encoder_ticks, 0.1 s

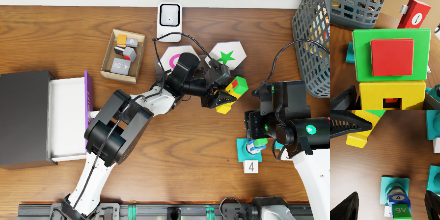R joints 4 64 58 -61 0 -1, 246 -229 191, 40 2 -92, 12 -99 3, 61. L joints -36 131 79 28 56 1, 357 -183 112, -7 -97 -24, -95 0 31, 51. Camera 26 34 900, 33 -2 -94, 0 -100 2
2097,2773,2708,1351,2051,2032,61,1634,3543,2948,2369,2681,2057,51

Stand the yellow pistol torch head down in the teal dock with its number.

2142,2738,2699,1350,2047,1916,62,1637,3438,2925,2210,2672,2051,11
